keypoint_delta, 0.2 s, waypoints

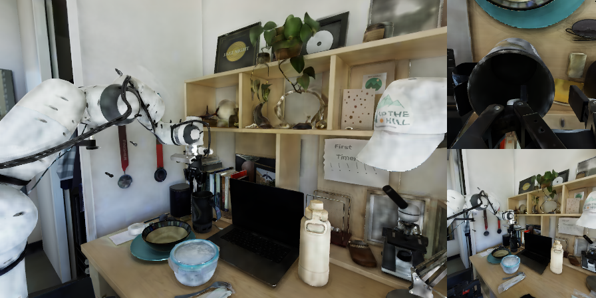R -138 318 1025, 0 100 0, -77 0 64, 50. Camera 515, 0 12 99, 100 0 0

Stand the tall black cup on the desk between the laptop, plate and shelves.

R492452494496499504502499498
